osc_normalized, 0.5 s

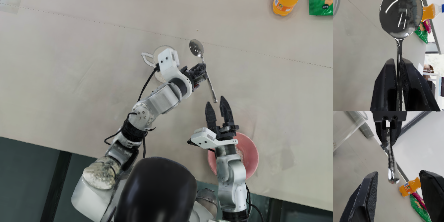R 305 -50 135, 87 48 6, 24 -53 81, 43. L 384 13 140, 78 -35 -51, 29 -52 80, 5. Camera 29 -11 1057, 23 8 -97, 32 -95 0

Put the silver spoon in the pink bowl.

[0.117, 0.069, 0.000, 0.004, -0.003, 0.005, 1.00, 0.000, 0.003, 0.000, 0.000, 0.000, 0.000, 1.00]
